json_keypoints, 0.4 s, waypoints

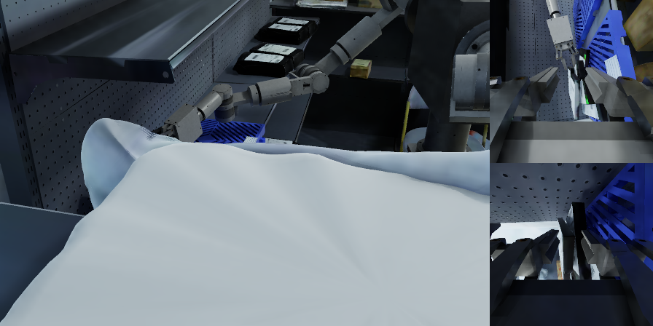R 796 98 101, 47 85 -24, -12 -20 -97, 35. L 578 236 137, 75 -64 -18, -13 12 -98, 41. Base. Camera 488 1217 712, 5 -88 -47, -100 -6 0
{"right": {"points": [739.6, -4.4, 129.7, 799.5, 103.2, 128.1, 792.9, 91.9, 74.5]}, "left": {"points": [487.7, 312.8, 158.6, 573.5, 239.7, 107.3, 581.6, 232.6, 167.6]}, "base": [0.0, 0.0, 0.000]}

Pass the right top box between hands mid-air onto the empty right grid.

{"right": {"points": [744.8, 3.0, 133.4, 802.7, 107.0, 115.3, 800.3, 103.0, 95.9]}, "left": {"points": [487.7, 312.8, 158.5, 573.6, 239.7, 107.3, 581.6, 232.6, 167.6]}}
